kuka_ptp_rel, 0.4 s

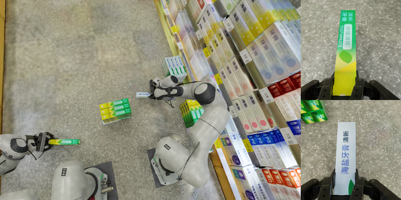R joints 126 -75 -150 -107 -35 165 -84, 528 -299 80, 11 40 -91, 97 -23 2, 38. L joints 82 74 -27 -104 32 140 140, 317 510 53, -11 -49 -86, -97 24 -2, 38. Camera 101 -24 1317, 28 -21 -94, -26 -96 13

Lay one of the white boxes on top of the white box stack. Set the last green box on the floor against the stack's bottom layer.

R: PTP_REL {A1 -3.22, A2 3.42, A3 2.29, A4 -0.90, A5 1.60, A6 -1.13, A7 4.16}
R: GRIP(0.0)
L: PTP_REL {A1 -0.76, A2 -1.01, A3 0.13, A4 -3.34, A5 0.39, A6 3.90, A7 -3.62}
L: GRIP(0.0)
